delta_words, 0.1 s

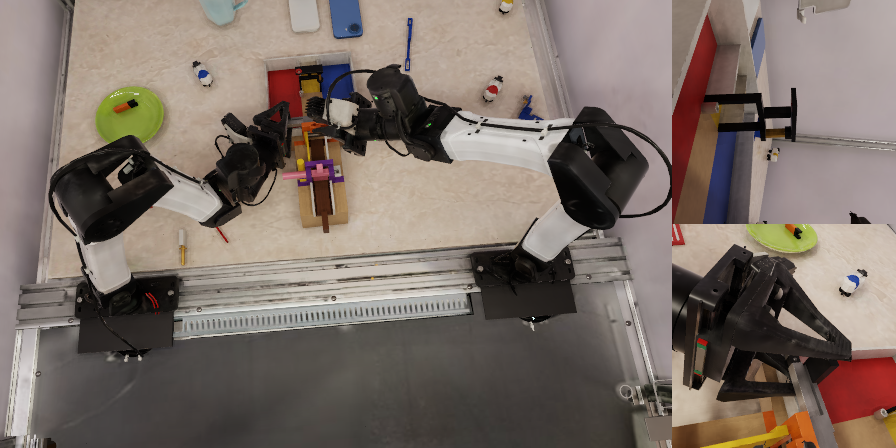R -34 767 416, -85 47 23, 14 -23 96, 17. L -106 814 462, 39 14 91, -2 -99 16, 58. Camera 912, 0 96 28, 100 0 0

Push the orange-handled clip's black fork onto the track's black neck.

R right 0 close 1 L left 2 down 1 near 2 tipaway 0 open 1
